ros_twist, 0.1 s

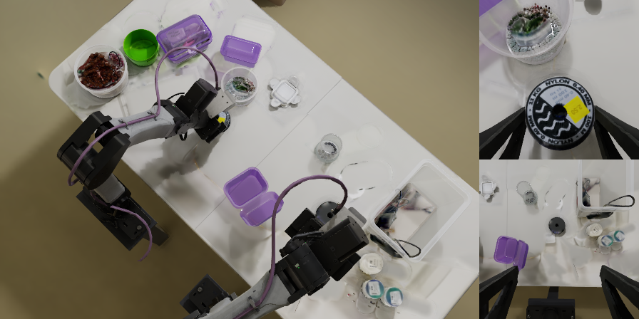R 271 -240 308, 44 2 -90, 1 -100 -2, 90. L 350 183 47, 47 -8 -88, -17 -99 0, 71. Camera 73 -186 1379, 18 17 -97, 69 -72 0

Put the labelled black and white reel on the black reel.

right_twist: {linear: {x: 0.000, y: 0.000, z: 0.000}, angular: {x: 0.00, y: 0.00, z: 0.00}}
right_gripper: {position: 0.090}
left_twist: {linear: {x: -0.002, y: -0.001, z: -0.023}, angular: {x: 0.00, y: 0.00, z: 0.00}}
left_gripper: {position: 0.056}
